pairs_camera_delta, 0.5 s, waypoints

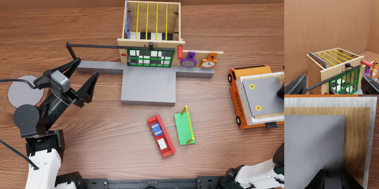R 464 -3 792, -11 13 99, 99 -11 13, 20. L -151 -67 646, 62 -77 12, 78 59 -22, 60. Camera 893, 0 -33 -94

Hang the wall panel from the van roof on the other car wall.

R: position x=-29 y=+4 z=+2 rotation rx=-0.7 ry=-1.6 rz=+0.4 grip=-1 | L: position x=+0 y=+0 z=+0 grip=-1
